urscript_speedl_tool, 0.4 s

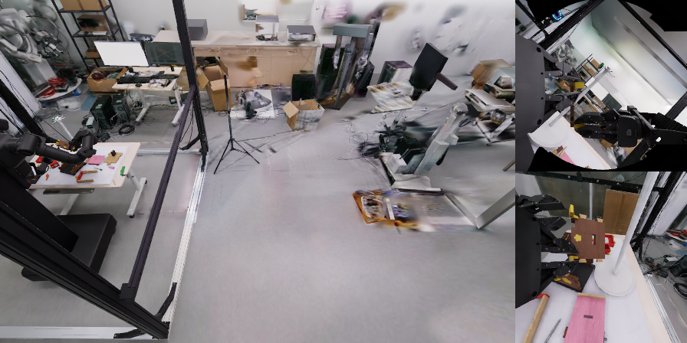R -1657 1520 1637, -70 70 14, 72 69 9, 18. L -1746 1443 1593, 4 -16 99, 71 70 9, 35. Camera 1713, 0 74 67, 100 0 0

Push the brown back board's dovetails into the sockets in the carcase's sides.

speedl(in_tool([-0.001, 0.001, 0.001, 0.00, 0.00, 0.00]), a=5) # right
rq_move(255) # right
speedl(in_tool([0.006, -0.003, 0.045, 0.00, 0.00, 0.00]), a=5) # left
rq_move(176) # left
